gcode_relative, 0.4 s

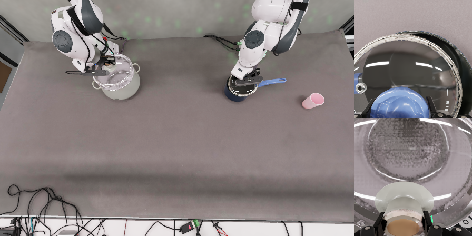R 199 -383 218, -46 0 -89, 0 -100 0, 49. L 274 388 126, -11 23 -97, -2 -97 -23, 62. Camera 801 34 935, -35 -4 -94, 0 100 -4

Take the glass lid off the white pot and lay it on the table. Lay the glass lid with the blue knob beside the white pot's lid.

T1 G91 G1 X0.0 Y0.0 Z0.0 A0.0 B0.0 C0.0 S8.8
T2 G91 G1 X-0.6 Y0.3 Z6.2 A0.0 B0.0 C0.0 S21.8
